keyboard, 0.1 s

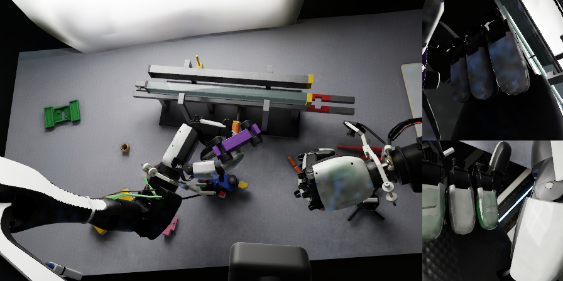R 128 732 139, -10 97 -23, 91 19 37, 30, tips 48 100 69, 50 45 74, 23 76 8, 36 74 -7, 49 74 -22. L -17 662 182, 86 -50 -2, 2 0 100, 10, tips 27 -96 61, 26 -60 64, 13 -81 3, 28 -79 -10, 44 -78 -23. Camera 852, -10 95 29, 99 11 0

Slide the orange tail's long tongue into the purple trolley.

R> d3 f10 s1 i2 q1 l1 x2 L> x10
